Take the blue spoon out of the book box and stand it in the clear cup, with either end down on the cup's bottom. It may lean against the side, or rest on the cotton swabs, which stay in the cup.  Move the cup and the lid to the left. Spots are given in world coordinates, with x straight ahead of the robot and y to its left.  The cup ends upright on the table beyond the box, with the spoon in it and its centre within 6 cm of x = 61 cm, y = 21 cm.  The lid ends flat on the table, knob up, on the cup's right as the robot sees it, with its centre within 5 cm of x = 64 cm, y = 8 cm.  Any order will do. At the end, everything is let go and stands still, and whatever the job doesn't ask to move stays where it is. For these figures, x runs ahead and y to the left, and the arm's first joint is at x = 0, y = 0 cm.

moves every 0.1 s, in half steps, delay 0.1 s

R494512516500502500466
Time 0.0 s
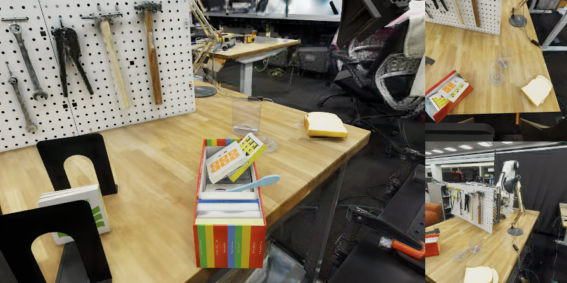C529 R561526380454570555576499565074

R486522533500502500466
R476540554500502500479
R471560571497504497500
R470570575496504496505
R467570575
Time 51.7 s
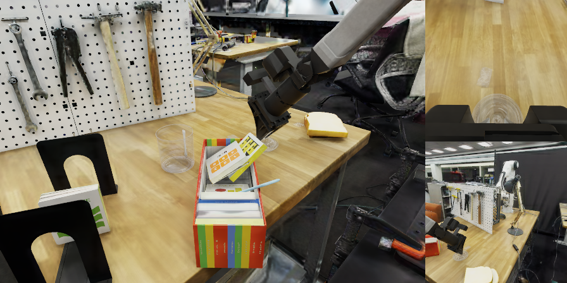C529 R531596417457575550575500566022

R504502498499500499479
R503482497
R503460497501500501490
R497432497503500503490
R493406499506500505490
R470400503507496507490
R446396515510494509490
R417418520509492508490
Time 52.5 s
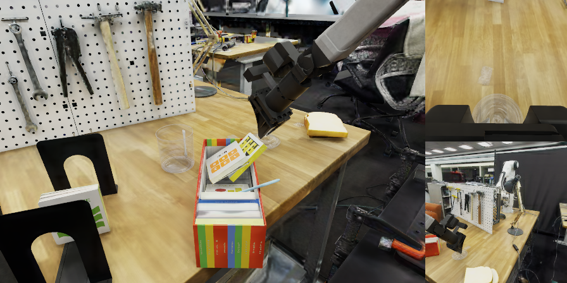C529 R530591417458576549575500566022

R404446510506490505490
R405484500500488500490
R420526490491490492490
R434548483488490486490
R436542488488492486490
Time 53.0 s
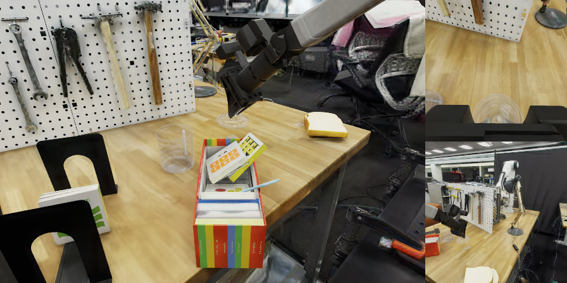C529 R509581423449569550570500572022

R458524486491494489490
R456514489494494492490
R460516491494494492490
R462520495494496495490
R480536487494496492490
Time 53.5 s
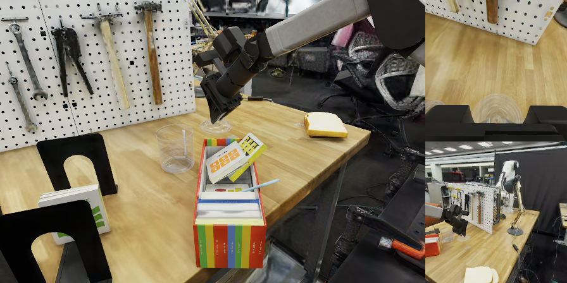C529 R497584424448571546566500575022

R496548480491498489490
R501548482492498490490
R499540486494498492490
R499528486496498496490
R495518490
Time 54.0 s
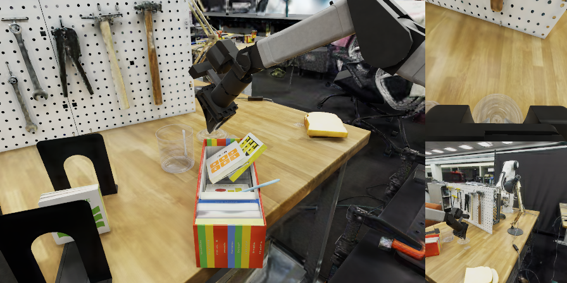C529 R496592423450575544565500576022

R495514490499500499490
R495520490
R495526490
R494522492
R493516493
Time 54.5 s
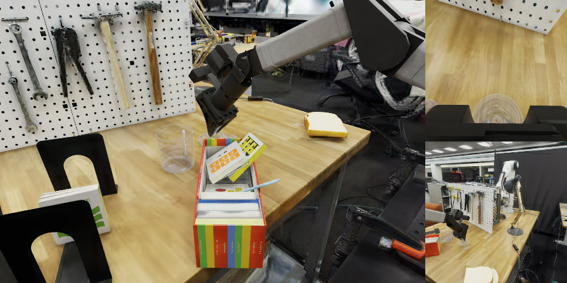C529 R496594423451576543565500576022

R491510495
R491504495
R490502496
R490502496
R490502496
R493502496
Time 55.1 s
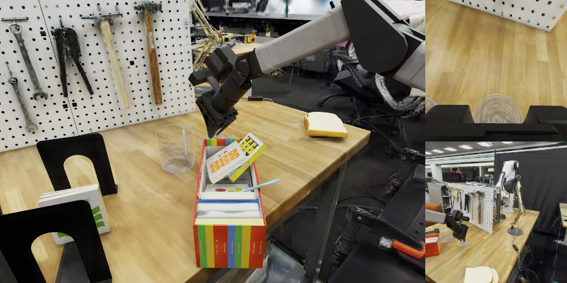C529 R496596422451576542565500576022

hold
hold
R506504503
R507506501
R506506500
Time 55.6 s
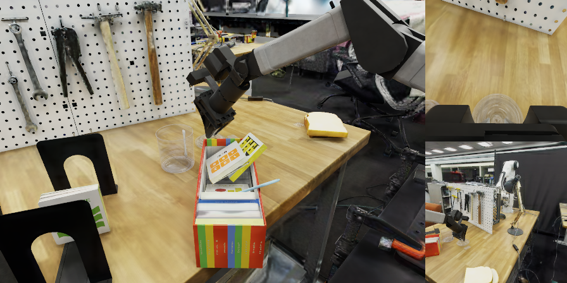C529 R495595422450575543565500576022

R506506500
R506506500
R506506500
R506506500
R506506500
R506504500
R504504498
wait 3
R501500499499498499519
R501500499499498499519
R501500499499498499518
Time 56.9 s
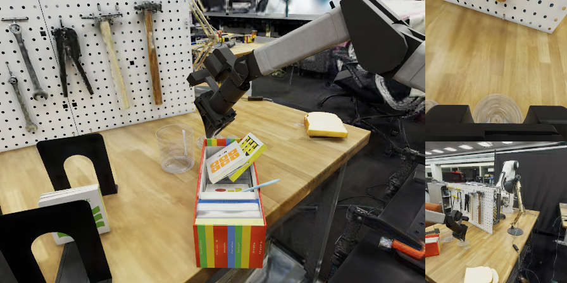C529 R495596422450575543565500576032

R500498497
R499484499
R497470500501498501500
R492436506506500505500
R485402511509498511500
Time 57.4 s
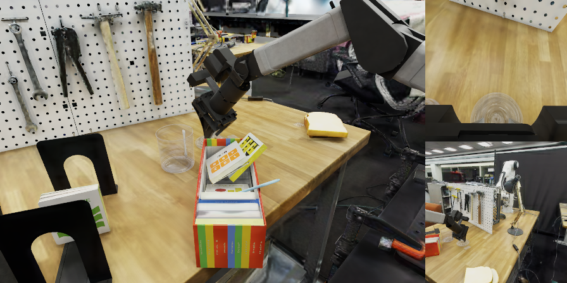C529 R495596422451576543565500576040

R485366513512498514500
R487332515516498518500
R484334515516496518500
R481352515516496518500
R504364498519490512500
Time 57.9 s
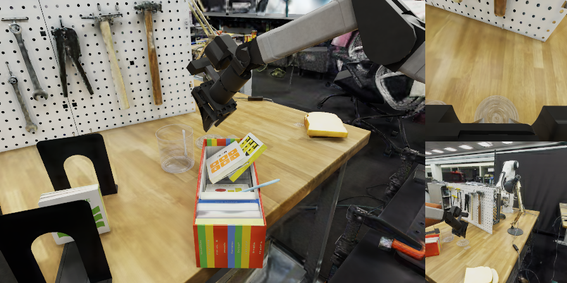C529 R494586422449573544565500576040

R528370485520486508500
R556356468526478504500
R529356489527480511500
R531338490533474514500
R538336488538470515500
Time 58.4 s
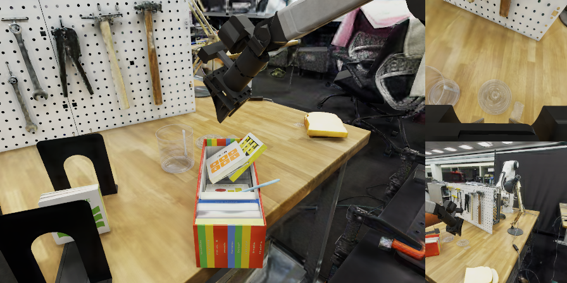C529 R504576415449575543559494580040

R568344467536466508500
R543366480530474508500
R537364480533472511500
R547370469534468510500
R563386446533464503500
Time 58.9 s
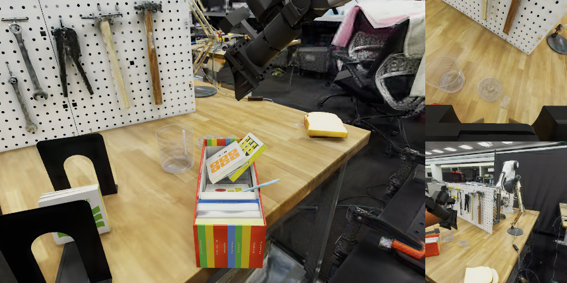C529 R516560409443569544547483587040

R555388445534464504500
R541394448534464504500
R532418438534464504500
R526436429533464503500
R522448431531466501500
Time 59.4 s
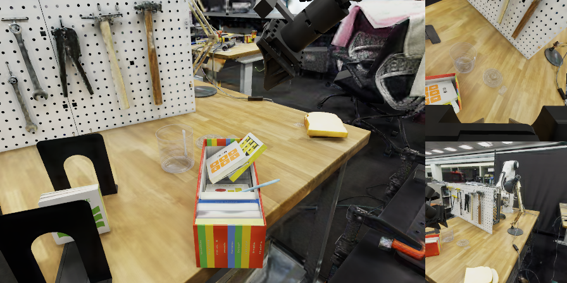C529 R529550398439567542530470591040

R505454423531464504500
R495458422533464505500
R493466421533466505500
R491472424533468505500
R487478428534472507500
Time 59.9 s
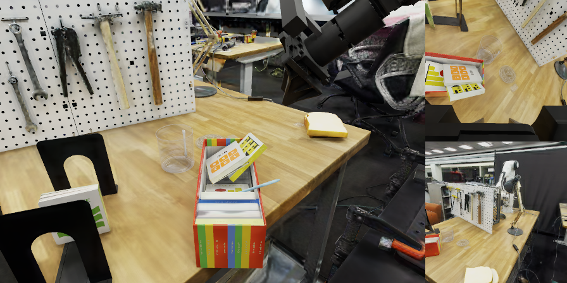C529 R533552380434567535508460591040

R487480431534474507500
R485482433534476507500
R487480437533478508500
R487480437534478510500
R487480437533478511500
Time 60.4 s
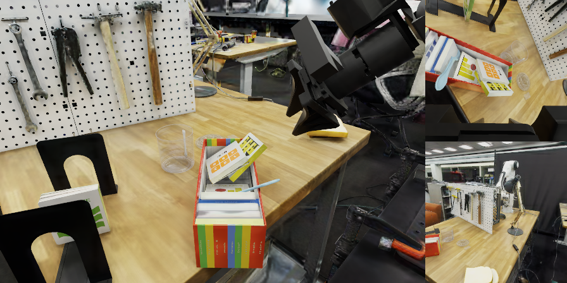C529 R533560362432566530488449585040

R486482436532478510500
R486482438530480511500
R484472464525486514500
R484470470522490515500
R483466474521490516500
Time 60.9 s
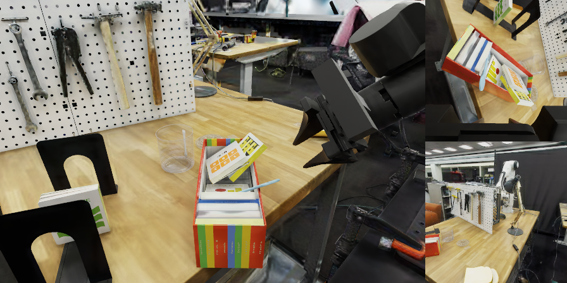C529 R533566348430566527473441576040

R483470465519488515500
R486474465518488513500
R487474475516492512500
R487470485513494515500
R488470489512496514500
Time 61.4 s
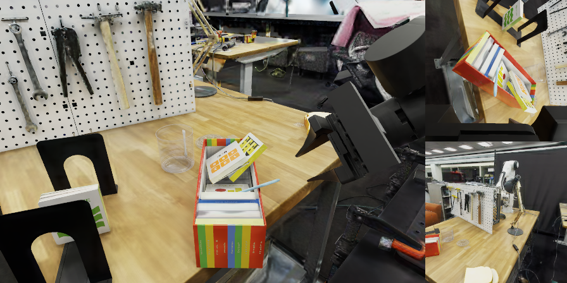C529 R533567340428564526467435569040

R488474489511496512500
R488476486509496511500
R488478486509494511500
R491482486508494510500
R489482488508496510500
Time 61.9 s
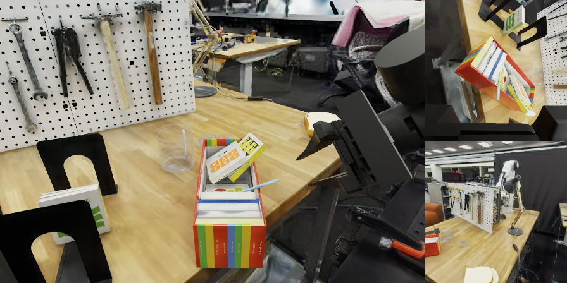C529 R532567338427563526466433566040

R491482492506496508500
R490480496506498508500
R492482500505498507500
R492482500503498508500
R490482499503498508500
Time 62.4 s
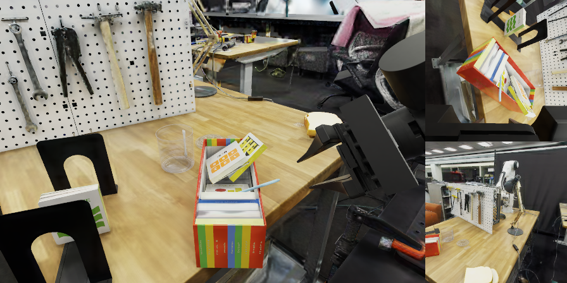C529 R532567337426562526466432564040

R491482498503498508500
R493484499505498507500
R496486499503498506500
R497488500
R497488500
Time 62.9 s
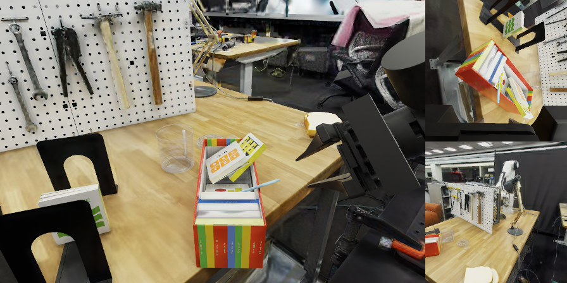C529 R531566337425560527466430563040

R497490500
R497492500
R499494499
hold
hold
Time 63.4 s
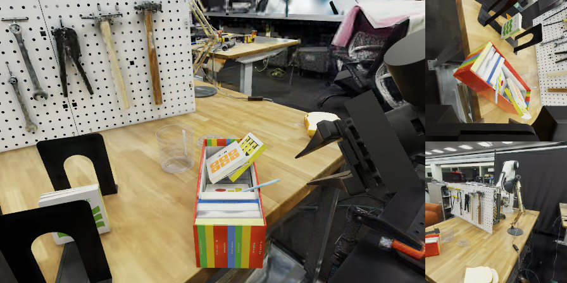C529 R531565337424559527467429563040

hold
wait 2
R496506502499496504500
R489510503498492509500
R479518505495486514500
R468522503492480520500
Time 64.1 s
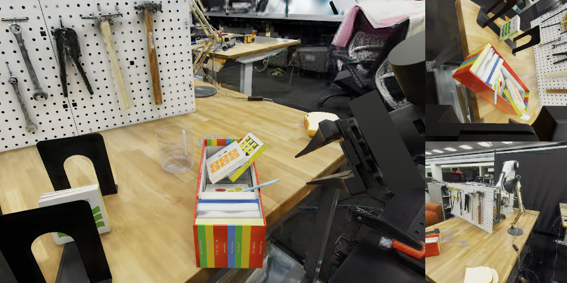C529 R530565337422557526468428562040

R462526503491476522500
R457524496491472524500
R454516494491470527500
R453508492491470527500
R461498492494476522500
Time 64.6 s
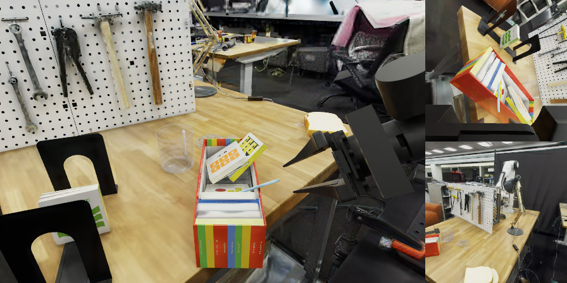C529 R526571339414549515470428562040

R466496490495480520500
R470498492495482517500
R480508495496486510500
R486514498496486507500
R484512497496486507500
